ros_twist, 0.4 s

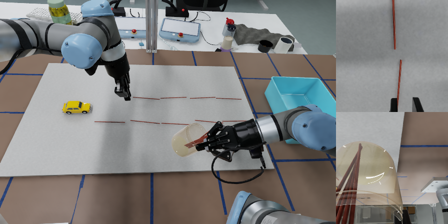R 289 -151 168, -1 87 -50, -100 -1 1, 4. L 510 88 157, -7 -16 -98, 100 -6 -6, 18. Camera 4 2 711, 61 -9 -79, -5 -100 7

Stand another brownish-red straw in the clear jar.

right_twist: {linear: {x: 0.000, y: 0.000, z: 0.000}, angular: {x: 0.00, y: 0.00, z: 0.01}}
right_gripper: {position: 0.000}
left_twist: {linear: {x: -0.027, y: 0.046, z: -0.096}, angular: {x: 0.17, y: -0.09, z: 0.04}}
left_gripper: {position: 0.018}
